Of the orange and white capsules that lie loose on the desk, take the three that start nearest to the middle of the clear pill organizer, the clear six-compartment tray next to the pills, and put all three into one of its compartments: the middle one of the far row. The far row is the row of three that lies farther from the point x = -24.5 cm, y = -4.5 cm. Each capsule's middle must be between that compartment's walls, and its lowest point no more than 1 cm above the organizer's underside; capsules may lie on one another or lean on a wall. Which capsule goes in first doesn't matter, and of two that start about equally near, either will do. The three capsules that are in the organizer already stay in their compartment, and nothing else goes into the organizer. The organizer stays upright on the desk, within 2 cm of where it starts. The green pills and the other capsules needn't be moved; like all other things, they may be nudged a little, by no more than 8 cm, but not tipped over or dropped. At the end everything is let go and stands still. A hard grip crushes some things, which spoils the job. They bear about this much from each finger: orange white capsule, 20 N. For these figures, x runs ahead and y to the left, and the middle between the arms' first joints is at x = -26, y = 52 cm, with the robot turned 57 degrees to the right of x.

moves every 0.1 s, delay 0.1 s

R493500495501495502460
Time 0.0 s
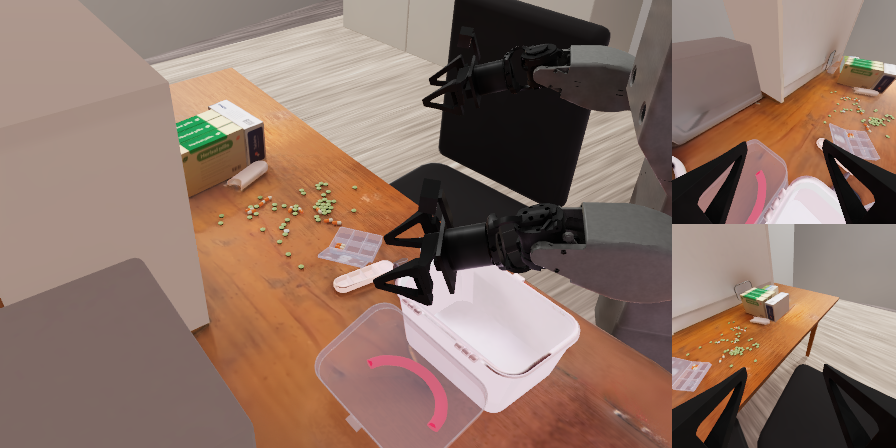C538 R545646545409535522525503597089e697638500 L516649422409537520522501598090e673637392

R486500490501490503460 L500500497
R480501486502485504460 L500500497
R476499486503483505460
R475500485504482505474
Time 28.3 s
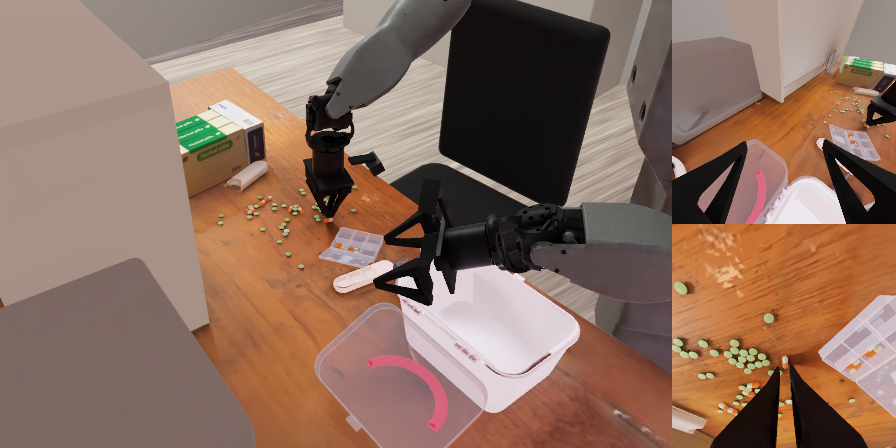C538 R497688499499600499532499405011e574585560 L516649422409537520522501598090e673637392

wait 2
R500503499
R500505499
R501507499501500499500
R501507499
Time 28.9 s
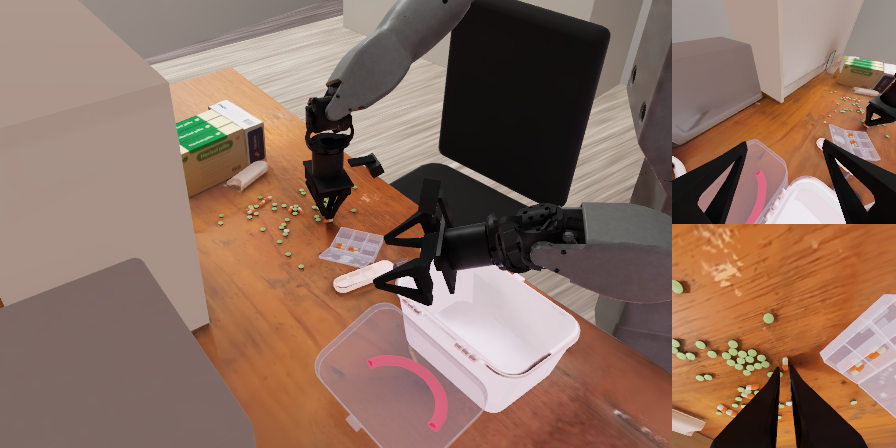C538 R497689499499600499532499405011e573585559 L516649422409537520522501598090e673637392

R501506499
R501504499
R501503500
R500503500
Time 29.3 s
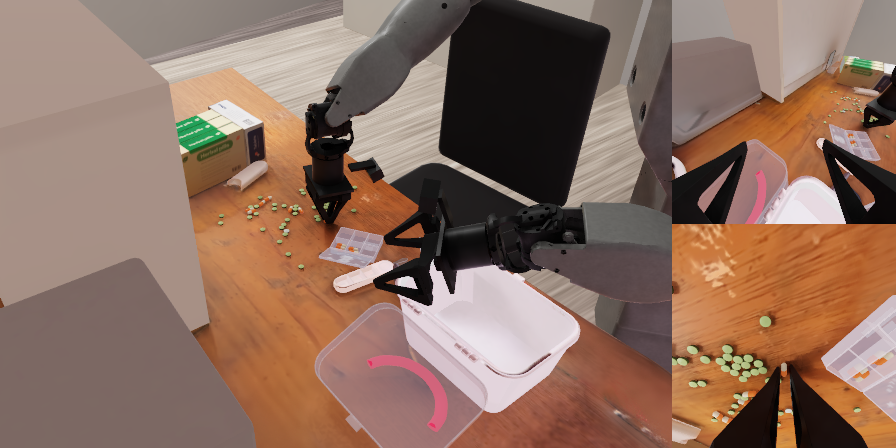C538 R497691499500600500532500405011e573586558 L516649422409537520522501598090e673637392

R500501500500500500495
R500500500500500500495
hold
hold
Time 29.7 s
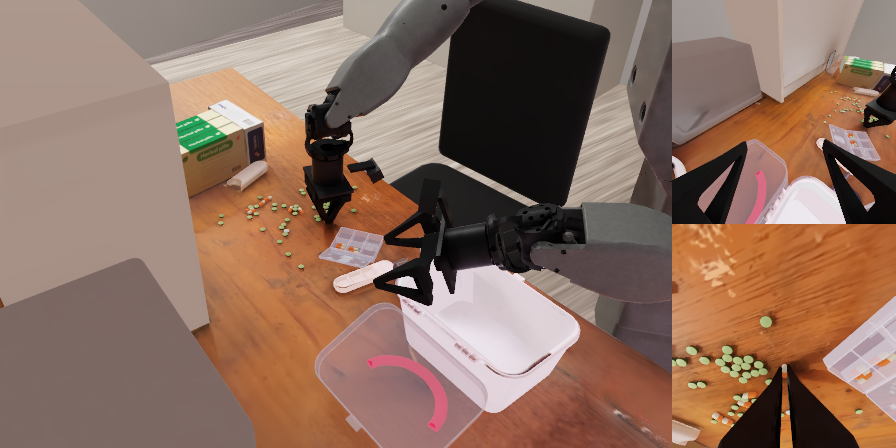C538 R497691499500600500532500405005e573586558 L516649422409537520522501598090e673637392

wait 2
R500496501
R499492502
R498483502
R498478504
R495481504
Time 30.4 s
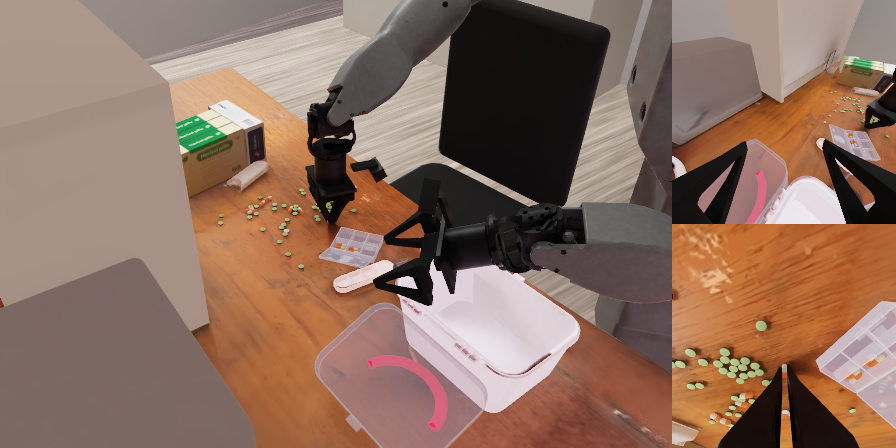C538 R498688498501600499532499405005e573585559 L516649422409537520522501598090e673637392

R494489503
R498496501
hold
hold
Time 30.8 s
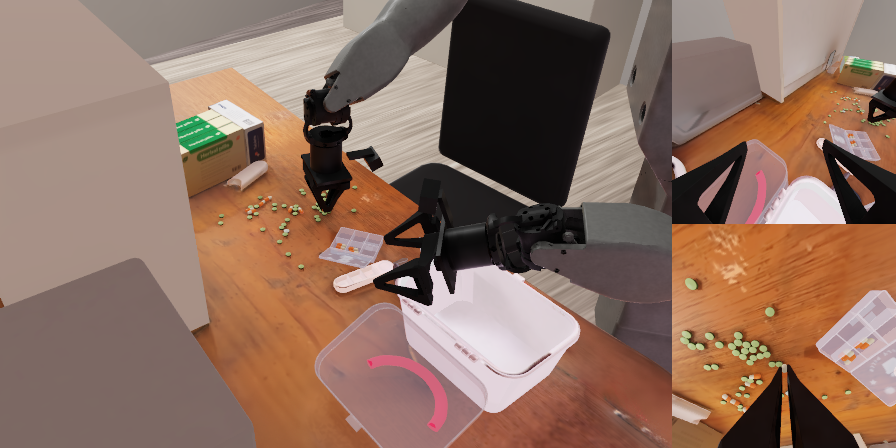C538 R496685499499600499532499405005e572582560 L516649422409537520522501598090e673637392

hold
R503498496501504499500
R506496490501508498500
R509495481499513499500e509519497
R510493475499517500500e512525497
R517499472498519499500
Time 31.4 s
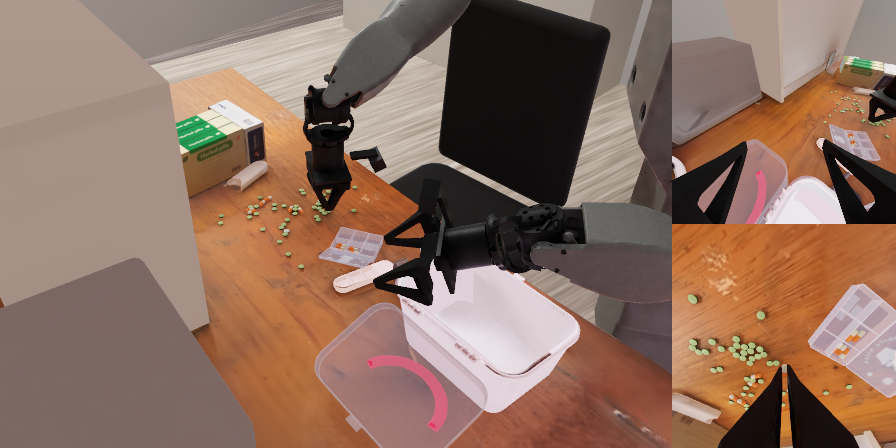C538 R497682495500600501518501402005e574585560 L516649422409537520522501598090e673637392

R520504475499517499500
R515501475499517500500
R511497475499518501500e511525491
R510498475500517501500e513528489
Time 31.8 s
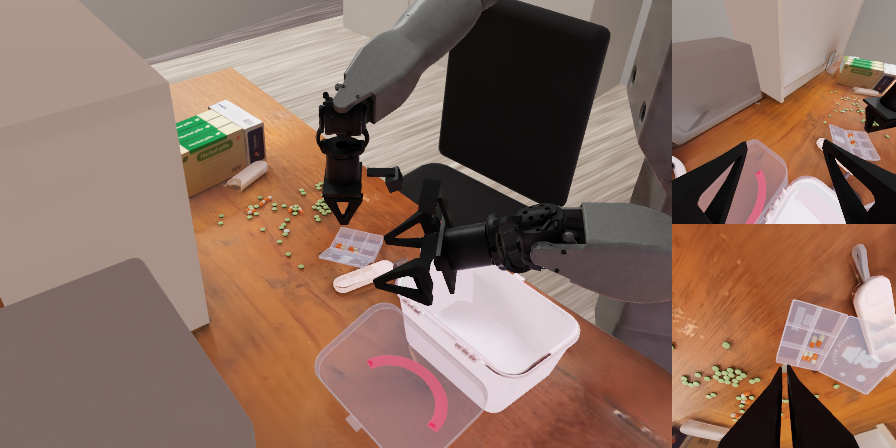C538 R504682487501600500492500400005e577592558 L516649422409537520522501598090e673637392

R513503476499515500500
R517510481499511499500
R510505485499509499500
R504501489500507500500
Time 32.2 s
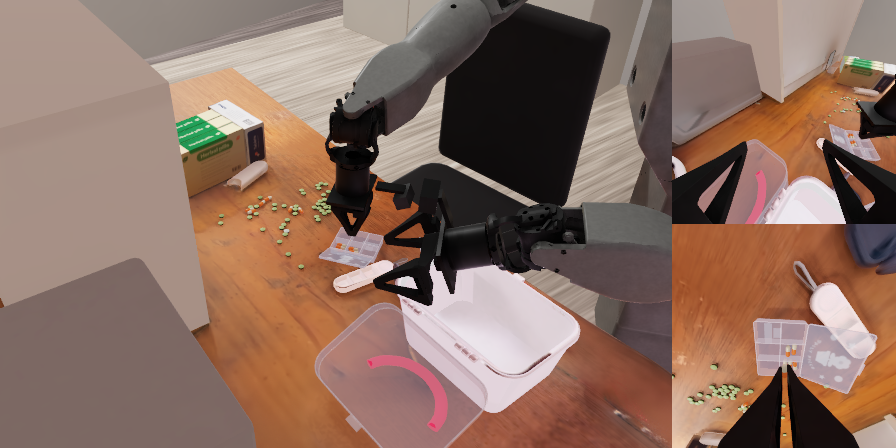C538 R509683479501600500473500404005e580600555 L516649422409537520522501598090e673637392

R499497492500505501500
R499501496e503507496
R499504499e504507497
R501508499
